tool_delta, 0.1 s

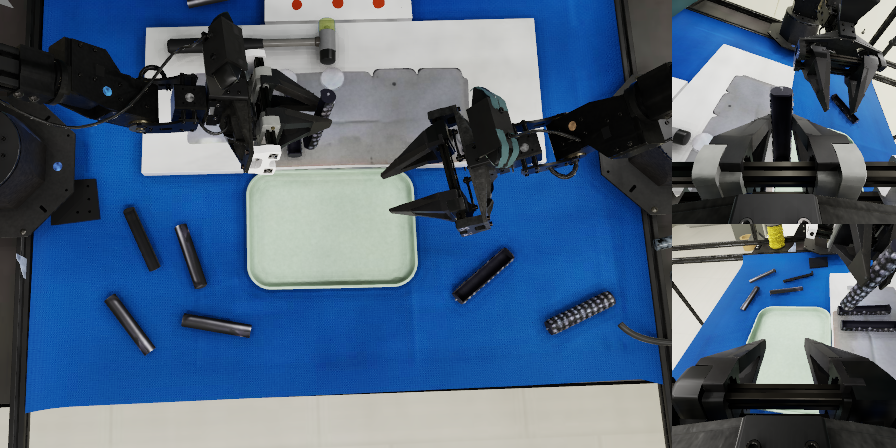R 74 795 194, -93 30 -21, -19 11 98, 41. L -23 770 282, 94 32 8, 17 -28 -94, 18. Camera 925, 0 98 19, 100 0 0

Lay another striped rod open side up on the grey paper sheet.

R488472505506488503501 L495496515504492493486
